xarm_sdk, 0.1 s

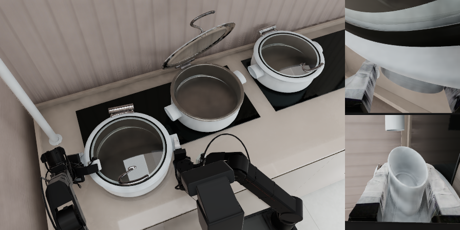R 378 -31 78, 98 -12 -14, -14 1 -99, 42. L 416 342 75, 56 -29 -77, -80 6 -60, 67. Camera -111 148 1120, 51 -17 -84, -32 -95 0
right.set_servo_cartesian([378.5, -31.3, 78.4, -98.1, -0.6, -97.0])
right.set_gripper_position(351)
left.set_servo_cartesian([415.9, 341.7, 74.6, -142.0, -11.3, -103.1])
left.set_gripper_position(563)

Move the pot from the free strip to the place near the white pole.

right.set_servo_cartesian([392.3, -21.6, 80.0, -98.2, -0.1, -97.1])
right.set_gripper_position(0)
left.set_servo_cartesian([430.8, 351.7, 75.2, -142.0, -11.3, -103.1])
left.set_gripper_position(219)
